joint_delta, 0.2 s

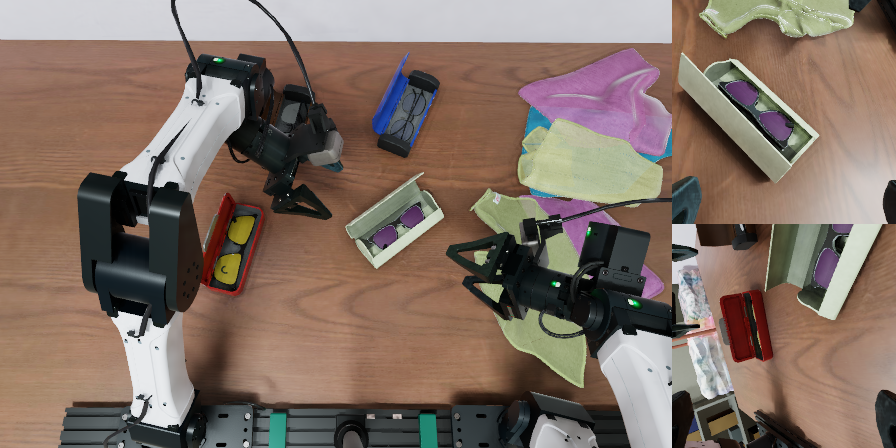R joints -13 60 31 -37 -56 30, 226 -161 156, 42 75 -52, -27 -44 -85, 90. L joints -12 125 104 -80 54 89, 349 37 157, -29 -76 -58, -96 19 22, 90. Camera 60 33 796, 34 -1 -94, 0 -100 1

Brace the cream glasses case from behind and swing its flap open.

R502495491504497493501 L500497486507499497501
